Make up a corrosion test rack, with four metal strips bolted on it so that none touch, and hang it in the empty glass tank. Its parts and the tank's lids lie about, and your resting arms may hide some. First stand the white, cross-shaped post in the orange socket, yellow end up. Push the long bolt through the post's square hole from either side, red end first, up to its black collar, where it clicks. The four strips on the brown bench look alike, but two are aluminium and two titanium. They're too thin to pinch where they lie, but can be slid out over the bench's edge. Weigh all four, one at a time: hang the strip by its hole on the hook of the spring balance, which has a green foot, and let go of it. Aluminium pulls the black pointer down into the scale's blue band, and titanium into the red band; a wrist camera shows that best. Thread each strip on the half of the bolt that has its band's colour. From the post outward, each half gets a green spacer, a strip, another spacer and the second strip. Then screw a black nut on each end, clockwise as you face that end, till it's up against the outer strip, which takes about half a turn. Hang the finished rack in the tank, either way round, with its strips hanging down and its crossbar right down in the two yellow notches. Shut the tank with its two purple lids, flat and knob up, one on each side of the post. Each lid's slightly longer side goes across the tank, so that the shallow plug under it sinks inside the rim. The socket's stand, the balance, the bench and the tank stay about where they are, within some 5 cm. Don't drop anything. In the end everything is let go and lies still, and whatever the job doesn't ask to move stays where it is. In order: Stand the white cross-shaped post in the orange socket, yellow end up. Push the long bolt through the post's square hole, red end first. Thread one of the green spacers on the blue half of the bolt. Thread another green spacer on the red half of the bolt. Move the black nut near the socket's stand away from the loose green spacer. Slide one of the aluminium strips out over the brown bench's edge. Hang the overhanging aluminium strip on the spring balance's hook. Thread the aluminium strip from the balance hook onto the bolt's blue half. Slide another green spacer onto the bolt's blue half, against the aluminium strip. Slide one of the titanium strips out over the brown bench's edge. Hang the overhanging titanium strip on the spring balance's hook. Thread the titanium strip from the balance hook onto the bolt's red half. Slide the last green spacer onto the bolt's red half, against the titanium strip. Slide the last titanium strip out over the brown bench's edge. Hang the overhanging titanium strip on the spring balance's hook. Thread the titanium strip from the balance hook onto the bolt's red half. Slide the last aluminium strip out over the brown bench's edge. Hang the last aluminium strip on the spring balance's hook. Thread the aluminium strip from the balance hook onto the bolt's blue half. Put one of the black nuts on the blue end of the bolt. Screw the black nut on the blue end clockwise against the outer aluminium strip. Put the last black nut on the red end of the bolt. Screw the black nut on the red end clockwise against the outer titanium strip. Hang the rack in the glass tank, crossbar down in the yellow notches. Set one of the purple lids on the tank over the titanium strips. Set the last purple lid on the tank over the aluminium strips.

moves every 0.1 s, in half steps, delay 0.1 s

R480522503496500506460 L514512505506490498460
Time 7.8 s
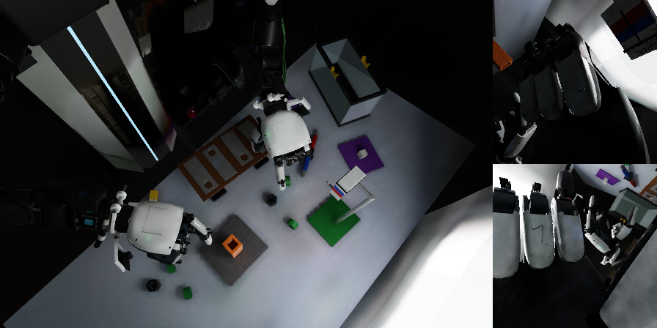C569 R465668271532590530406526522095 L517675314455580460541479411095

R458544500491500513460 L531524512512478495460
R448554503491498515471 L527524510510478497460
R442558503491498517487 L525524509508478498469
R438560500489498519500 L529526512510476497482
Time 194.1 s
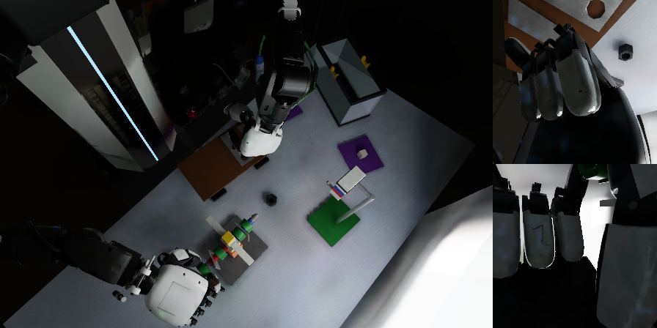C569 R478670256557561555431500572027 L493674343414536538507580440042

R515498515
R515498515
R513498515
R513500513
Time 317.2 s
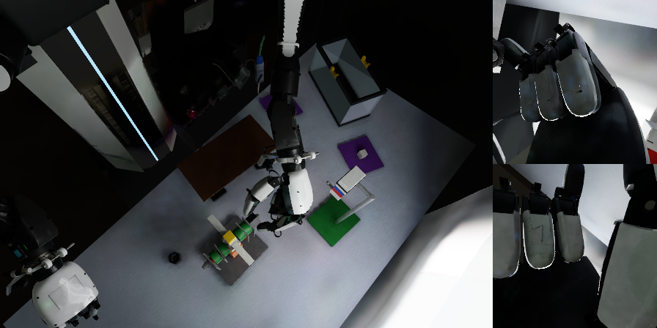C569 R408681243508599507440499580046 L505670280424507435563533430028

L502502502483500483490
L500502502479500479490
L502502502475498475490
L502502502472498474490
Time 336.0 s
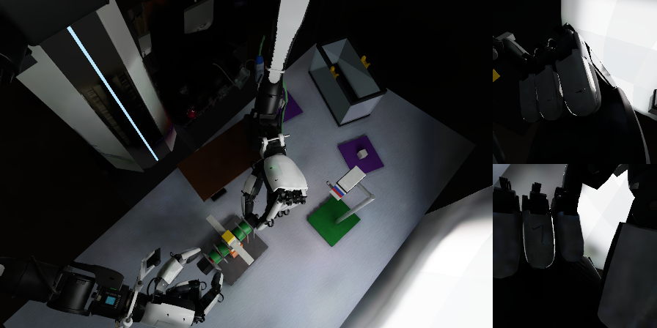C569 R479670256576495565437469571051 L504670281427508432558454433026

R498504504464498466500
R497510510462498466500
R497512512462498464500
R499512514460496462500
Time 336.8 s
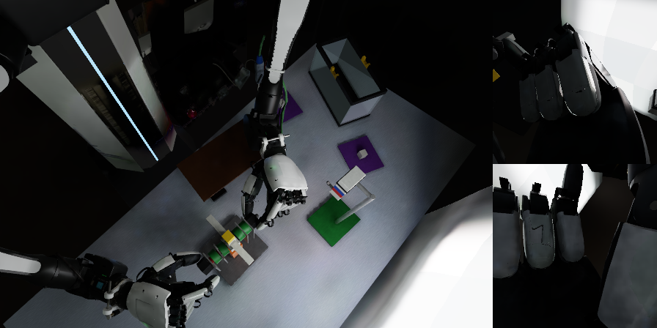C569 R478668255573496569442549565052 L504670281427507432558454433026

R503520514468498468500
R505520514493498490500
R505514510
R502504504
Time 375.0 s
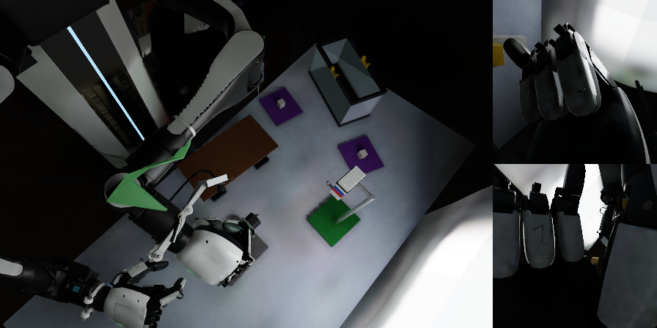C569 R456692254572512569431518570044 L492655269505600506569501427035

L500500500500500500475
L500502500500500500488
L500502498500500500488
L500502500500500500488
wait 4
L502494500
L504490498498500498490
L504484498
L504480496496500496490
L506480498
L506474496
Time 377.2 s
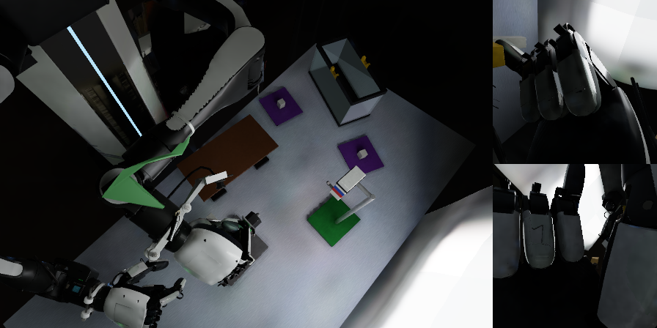C569 R456692254572512569431518570044 L492651269506600506568501426016

L504466496
L504466498
L504468498
L506474496
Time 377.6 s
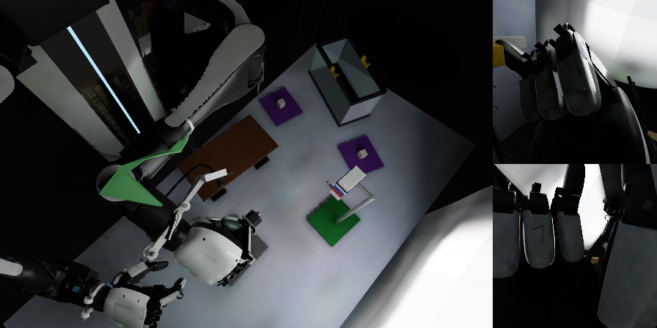C569 R456692254572512569431518570044 L492648269506600506568500427016

L504480496
L504482496
L504482496
L504482496
L504484498
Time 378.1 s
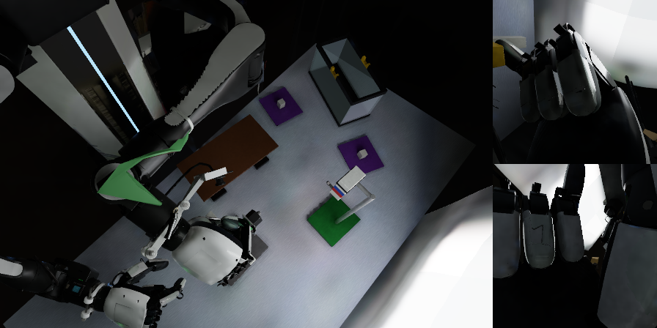C569 R456692254572512569431518570044 L492647269506600506568500427016

L502490498
L502496500
hold
hold
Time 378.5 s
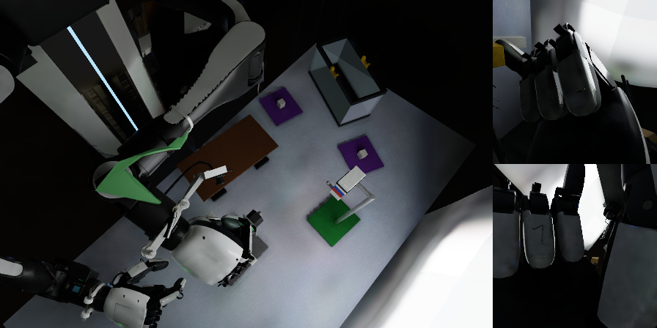C569 R456692254572512569431518570044 L492645268507600505568499427016

L519470523500502502490
L537438544500506506490
L555442555
L565464556
L561488557
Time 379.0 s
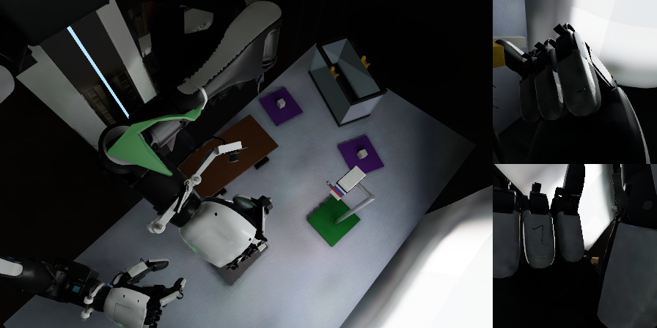C569 R456692254572512569431518570044 L498636275505600504566500425016

L557494557502496502490
L557492555
L555494555500496500490
L555498557500494500490
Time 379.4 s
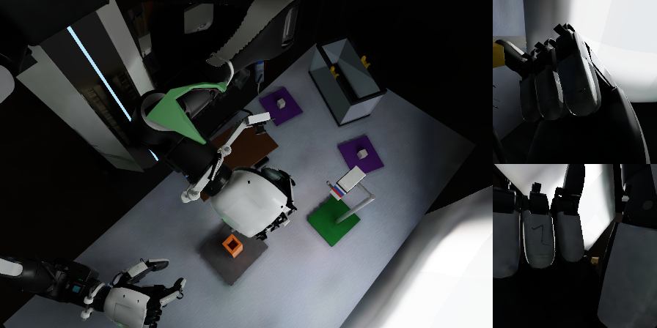C569 R456692254572512569431518570044 L510633287505600505567500426016

L553500559500492502490
L551498557500492502490
L553498559500490502490
L554500561500490500490
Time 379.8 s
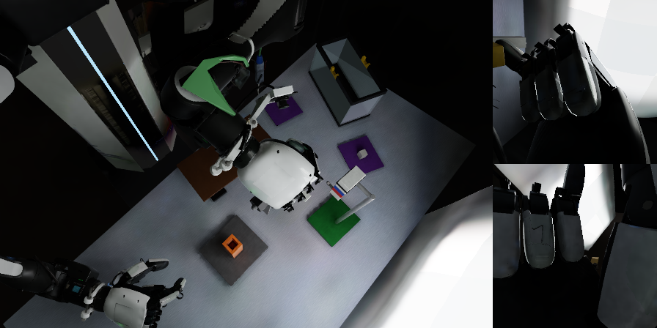C569 R456692254572512569431518570044 L519633296505600505570500429016

L552502561500490500490
L550502561500490502490
L550500561500488502490
L549502559500488502490
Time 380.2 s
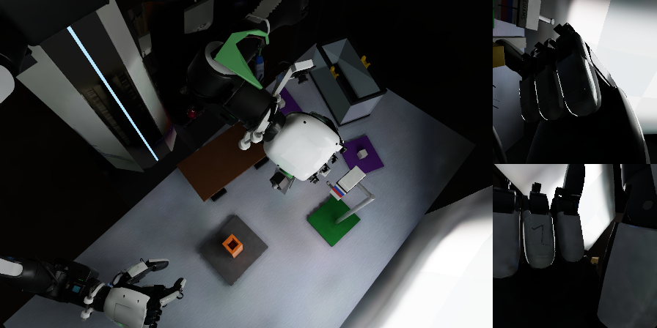C569 R456692254572512569431518570044 L529632307505600506575500434016

L548502561500488502490
L548502563500486500490
L546502562498486500490
L544502564500486500490
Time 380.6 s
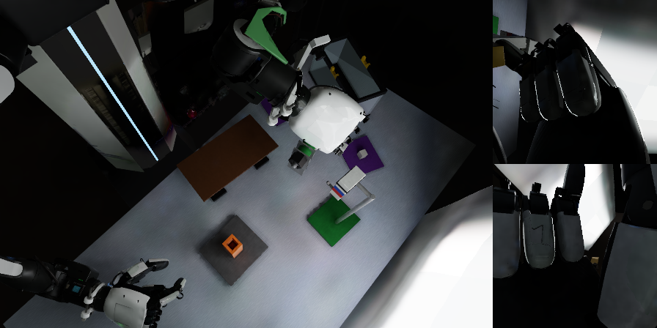C569 R456692254572512569431518570044 L539631320504600507581500441016

L544502564500486502490
L544504562500486502490
L544504564498486500490
L542504564498484500490
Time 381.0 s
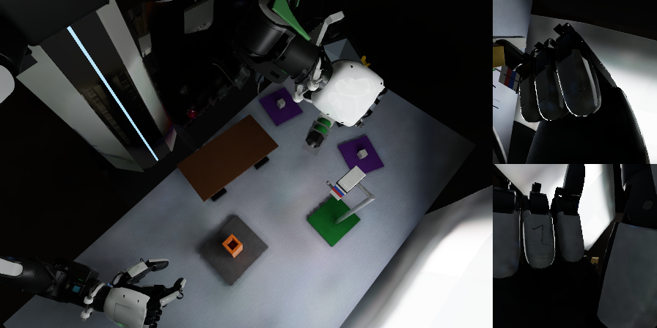C569 R456692254572512569431518570044 L546631330503600507586501448016

L540504562500484500490
L540504564500484502490
L540504564498484502490
L540504564498484500490
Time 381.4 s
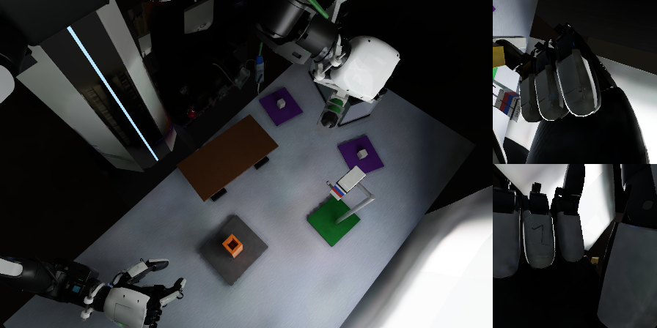C569 R456692254572512569431518570044 L555631344503600507591501459016

L540506564500482500490
L538506566500482502490
L538506564500482502490
L536508564498480500490
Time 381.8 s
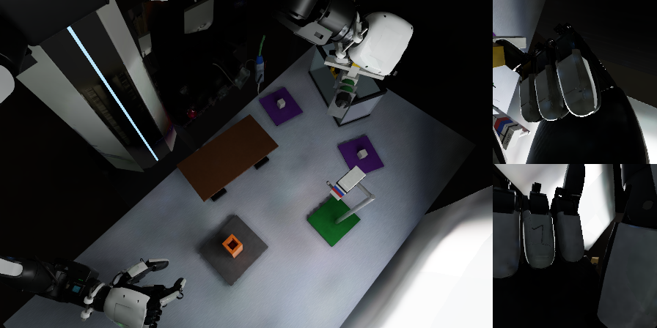C569 R456692254572512569431518570044 L562631357502600508595501470016

L536508564498480500490
L534508564500482500490
L534510564500480502490
L534512564498478502490
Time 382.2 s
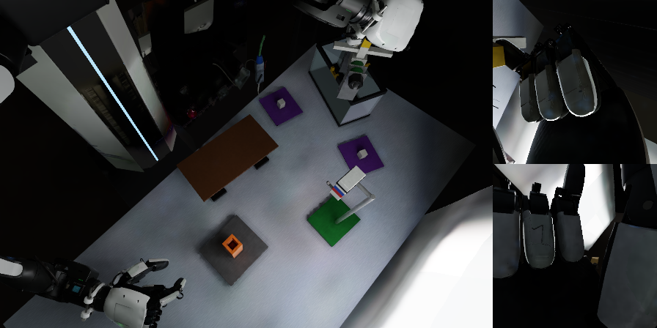C569 R456692254572512569431518570044 L569632370501600508599501483016

L532512562498478500490
L530514564500476500490
L530518564500474500490
L525518557500476500490
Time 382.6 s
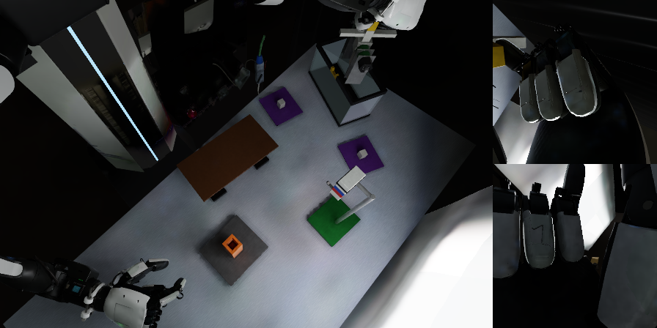C569 R456692254572512569431518570044 L574634382499600507600501499016

L518532539500482500490
L513544525500486500490
L509552514502488500490
L505554510506484500490
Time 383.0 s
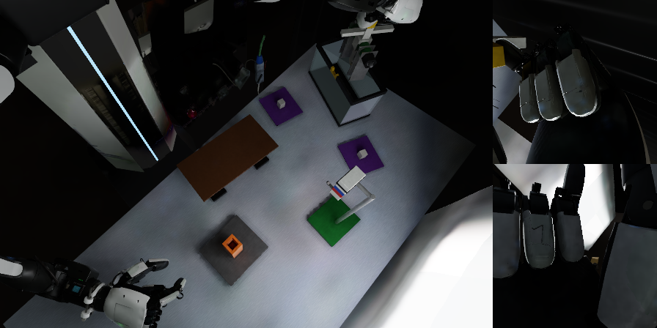C569 R456692254572512568431518570044 L577643388498600503599502516016

L502554506508484502490
L504552508512484501490
L504552506510484501490
L504552506510484501490
